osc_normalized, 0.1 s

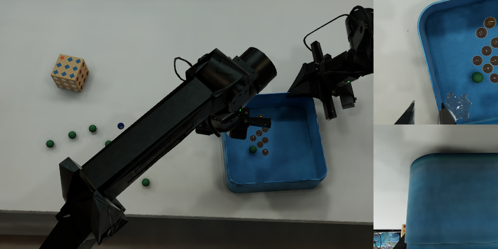R 458 -193 56, -5 66 -75, -100 -7 1, 3. L 361 -46 91, 13 -3 -99, -16 -99 1, 22. Camera 26 0 872, 40 3 -91, 2 -100 -2

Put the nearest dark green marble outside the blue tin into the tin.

[0.000, 0.000, 0.000, 0.000, 0.000, 0.000, 1.00, 0.018, 0.069, -0.038, 0.016, 0.041, 0.001, 0.51]
